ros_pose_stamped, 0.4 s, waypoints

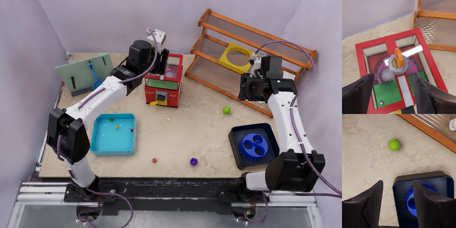R 339 -309 219, 58 5 -81, 1 -100 -6, 44. L 471 40 276, 85 -38 -37, -42 -91 -1, 58. Camera -155 3 963, 48 -2 -88, 0 -100 2
right_pose: {position: {x: 0.3392, y: -0.3086, z: 0.2194}, orientation: {x: -0.951, y: 0.003, z: -0.307, w: 0.028}}
right_gripper: {position: 0.0439}
left_pose: {position: {x: 0.4712, y: 0.0400, z: 0.2763}, orientation: {x: 0.808, y: -0.180, z: 0.549, w: 0.115}}
left_gripper: {position: 0.0578}

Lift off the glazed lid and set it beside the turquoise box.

right_pose: {position: {x: 0.3293, y: -0.3249, z: 0.2184}, orientation: {x: -0.954, y: 0.039, z: -0.297, w: -0.005}}
right_gripper: {position: 0.0450}
left_pose: {position: {x: 0.4692, y: 0.0356, z: 0.2680}, orientation: {x: 0.815, y: -0.179, z: 0.538, w: 0.116}}
left_gripper: {position: 0.0577}
